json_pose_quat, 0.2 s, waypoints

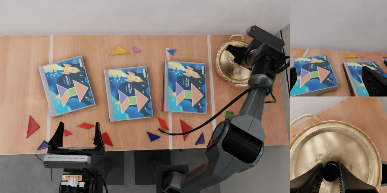R 431 -390 101, 32 -18 -93, -48 -88 0, 23. L 184 150 157, 98 -2 -20, 0 -100 10, 100. Camera 146 5 853, 19 -7 -98, 1 -100 7
{"right": {"position": [0.431, -0.390, 0.101], "rotation": [0.047, 0.952, -0.244, 0.180], "gripper": 0.023}, "left": {"position": [0.184, 0.150, 0.157], "rotation": [0.038, 0.773, 0.029, 0.632], "gripper": 0.100}}

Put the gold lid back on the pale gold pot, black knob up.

{"right": {"position": [0.431, -0.391, 0.101], "rotation": [0.047, 0.952, -0.244, 0.181], "gripper": 0.010}}
